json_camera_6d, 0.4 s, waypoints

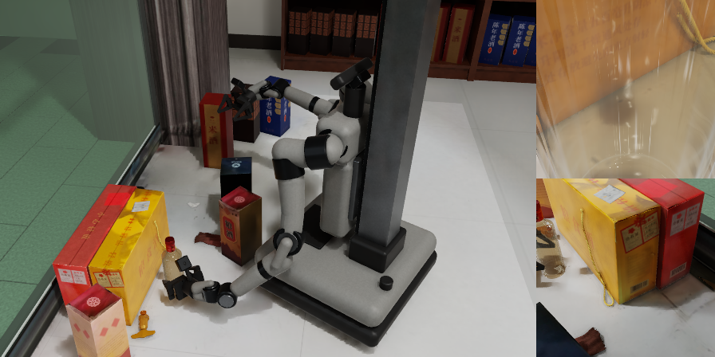R -157 -248 2055, -67 63 -39, -71 -40 58, 90. L -318 339 1835, -63 -20 75, 76 -37 54, 89. Base. Camera 1379, 0 -83 -56
{"right": {"position": [-0.157, -0.248, 2.055], "rotation": [-0.211, -0.670, -0.712, -0.707, -0.398, 0.585], "gripper": 0.090}, "left": {"position": [-0.318, 0.339, 1.835], "rotation": [-0.167, -0.909, -0.383, 0.759, -0.366, 0.538], "gripper": 0.089}, "base": [0.000, 0.000, 0.000]}

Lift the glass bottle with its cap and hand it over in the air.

{"right": {"position": [-0.157, -0.248, 2.055], "rotation": [-0.218, -0.663, -0.716, -0.710, -0.396, 0.583], "gripper": 0.090}, "left": {"position": [-0.326, 0.332, 1.842], "rotation": [-0.168, -0.907, -0.385, 0.764, -0.367, 0.531], "gripper": 0.050}, "base": [0.000, -0.001, 0.001]}
